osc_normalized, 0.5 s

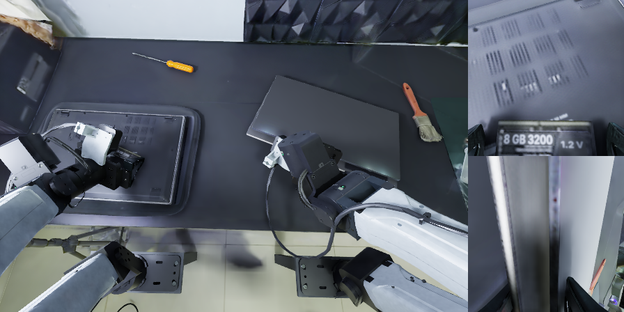R 267 -176 65, 68 -29 -68, 63 -26 74, 33. L 260 289 46, 68 -25 -69, -37 -93 -2, 86. Camera 57 15 558, 37 0 -93, 2 -100 0

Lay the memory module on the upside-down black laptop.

[-0.030, 0.007, -0.088, -0.046, -0.101, 0.005, 0.54, -0.018, 0.014, 0.344, 0.004, -0.001, -0.004, -0.82]
